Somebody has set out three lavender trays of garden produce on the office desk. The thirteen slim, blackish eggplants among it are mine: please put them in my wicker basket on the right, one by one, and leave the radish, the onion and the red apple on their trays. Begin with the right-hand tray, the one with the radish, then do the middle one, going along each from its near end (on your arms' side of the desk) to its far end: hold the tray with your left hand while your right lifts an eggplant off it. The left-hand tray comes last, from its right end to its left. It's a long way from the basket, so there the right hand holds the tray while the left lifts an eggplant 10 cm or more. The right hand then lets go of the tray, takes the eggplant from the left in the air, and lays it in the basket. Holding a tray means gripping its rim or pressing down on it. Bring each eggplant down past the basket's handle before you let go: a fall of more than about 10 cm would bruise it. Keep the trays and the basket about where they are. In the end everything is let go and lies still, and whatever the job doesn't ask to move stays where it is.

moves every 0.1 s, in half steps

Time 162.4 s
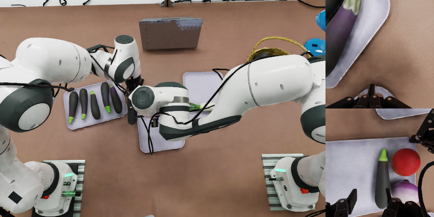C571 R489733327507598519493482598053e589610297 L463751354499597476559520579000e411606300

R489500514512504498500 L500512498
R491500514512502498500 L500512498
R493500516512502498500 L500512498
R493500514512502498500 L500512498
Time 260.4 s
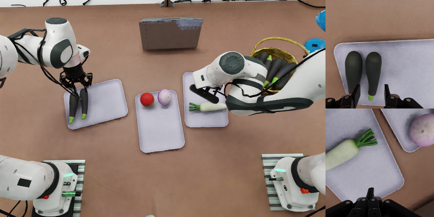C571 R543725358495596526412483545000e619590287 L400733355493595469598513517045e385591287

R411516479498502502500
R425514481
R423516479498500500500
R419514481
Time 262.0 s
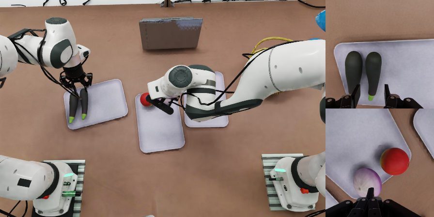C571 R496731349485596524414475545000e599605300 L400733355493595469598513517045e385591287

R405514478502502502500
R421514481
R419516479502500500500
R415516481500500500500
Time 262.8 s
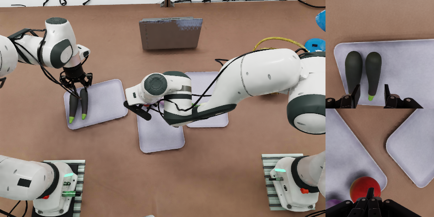C571 R473735344479595523416471545000e587617303 L400733355493595469598513517045e385591287

R405516480502502502500
R423514485
R423524485
R421534485502502500500
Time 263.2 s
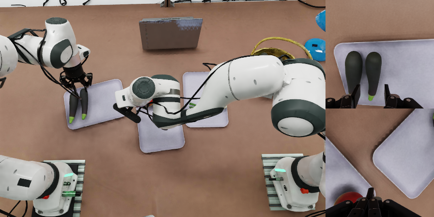C571 R462737342477595522416469545000e581625303 L400733355493595469598513517045e385591287

R419538483502502502500
R435530485
R444532490
R454530494
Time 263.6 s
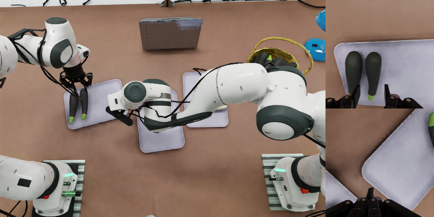C571 R453743341475594522417468546000e575633303 L400733355493595469598513517045e385591287

R458528496
R460526494
R464522493
R470518491
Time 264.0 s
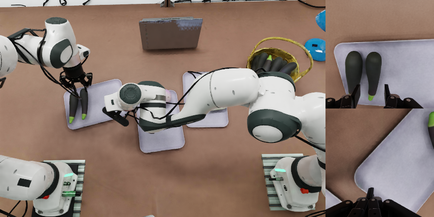C571 R449747341475594522418468547000e572640302 L400733355493595469598513517045e385591287

R474514491504498496500
R476512491504498496500
R476510491504496496500
R476512491504496496500
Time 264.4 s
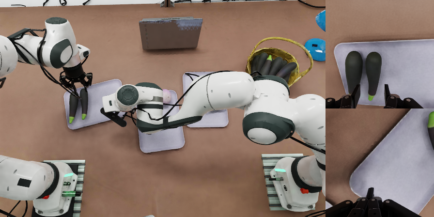C571 R446749341475594522418467547000e570644302 L400733355493595469598513517045e385591287

R480508489504496496500
R486504489504496496500
R490500490504496496500
R492498490504496496500
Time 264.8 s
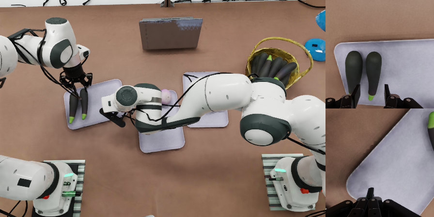C571 R445751342475594522419467548000e569646301 L400733355493595469598513517045e385591287

R492496490504496494500
R492496488504496494500
R492496488502496496500
R494498492
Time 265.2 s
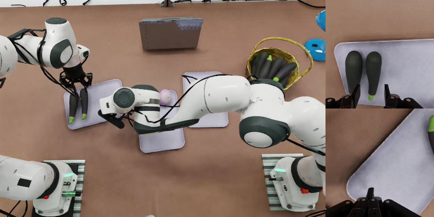C571 R444750340476594523417468546000e569647300 L400733355493595469598513517045e385591287

hold
R502504504
R504502504
hold
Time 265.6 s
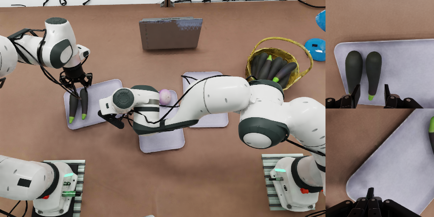C571 R444750340477594524417468545000e568647300 L400733355493595469598513517045e385591287

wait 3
R500508498 L502518504500504498500
R500518496 L506538508500510498500
R500522498 L502566500500510498500
R498526498 L500592496500510498500
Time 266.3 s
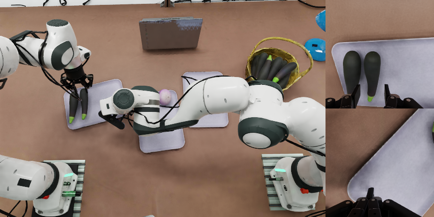C571 R445752340477595523417469546000e568648300 L401736354493595470598512516045e385592288

R496518500 L496584496500508500500
R494512502 L492586490498508500500
R492508502 L490582488500508500500
R492508502 L491572486500508500500
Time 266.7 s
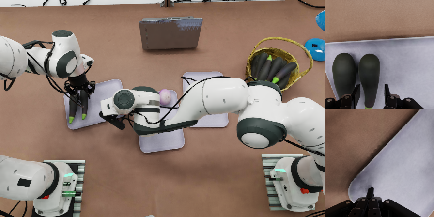C571 R445754340478595523417469546000e568649300 L401745351493595469598513515045e386594293

R494510500 L491562484500506500500
R494510500 L490544490500506500500
R496510500 L492532496502506500500
R498512498 L494522504502506498460
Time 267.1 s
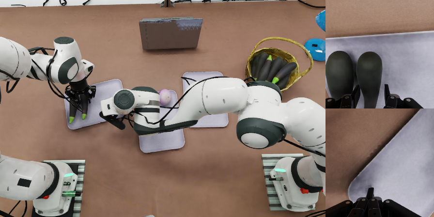C571 R445754340478595523417469546000e568650300 L400751347493595468598513515044e387595296

R498514498 L496516508502506498460
R500518498 L496514510502506498460
R502520496 L496514510502506500468
R502520496 L496512510502506500468
